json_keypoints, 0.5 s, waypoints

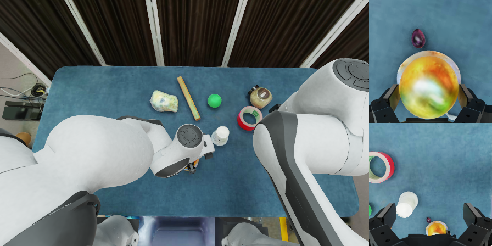R 327 -253 300, 0 -1 -100, -100 2 0, 85. L 304 -11 33, 0 1 -100, -94 -33 0, 73. Camera 141 -8 871, 36 2 -93, 6 -100 0
{"right": {"points": [327.2, -251.7, 420.1, 379.7, -253.8, 300.1, 274.8, -251.3, 300.0]}, "left": {"points": [303.3, -11.7, 152.8, 259.5, -26.3, 32.7, 347.5, 4.6, 33.0]}}

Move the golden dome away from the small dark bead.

{"right": {"points": [329.5, -249.1, 414.7, 375.9, -252.7, 294.7, 283.1, -247.0, 294.7]}, "left": {"points": [301.9, 0.5, 176.8, 265.8, -11.3, 56.9, 336.6, 13.5, 56.7]}}
